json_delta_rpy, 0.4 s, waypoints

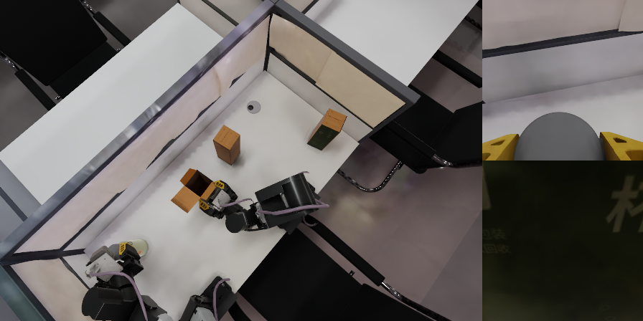R 245 -50 72, 96 11 -25, 11 -99 1, 66. L 304 258 198, 83 -15 -54, -18 -98 1, 45. Camera 75 -30 1009, 17 -19 -97, -74 -67 0

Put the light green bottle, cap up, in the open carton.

{"right": {"position": {"x": -0.1, "y": 0.1, "z": 0.1}, "rotation": {"roll": -0.1, "pitch": 0.0, "yaw": 0.1}, "grip": 0.67}, "left": {"position": {"x": -0.5, "y": -8.1, "z": 40.2}, "rotation": {"roll": -0.4, "pitch": 0.8, "yaw": -3.2}, "grip": 0.37}}
